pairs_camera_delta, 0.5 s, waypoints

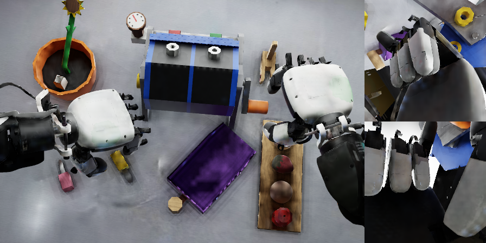R 149 -24 825, -75 0 66, -9 99 -10, 47, tips 43 109 69, 45 38 76, 27 74 5, 40 74 -9, 51 73 -27. L -116 62 863, 35 78 51, 87 -48 14, 33, tips 35 -102 70, 35 -43 71, 12 -75 5, 24 -76 -10, 38 -78 -26. Camera 890, 0 -27 -96

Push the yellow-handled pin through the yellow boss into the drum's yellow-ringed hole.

R: position x=+0 y=+0 z=+0 grip=-3 thumb thumb_x=+0 thumb_y=+1 thumb_z=+0 index index_x=+0 index_y=-1 index_z=+0 | L: position x=+3 y=+4 z=+30 rotation rx=+0.6 ry=+0.4 rz=-0.6 grip=+7 thumb thumb_x=+0 thumb_y=+1 thumb_z=+0 index index_x=+0 index_y=-1 index_z=+0
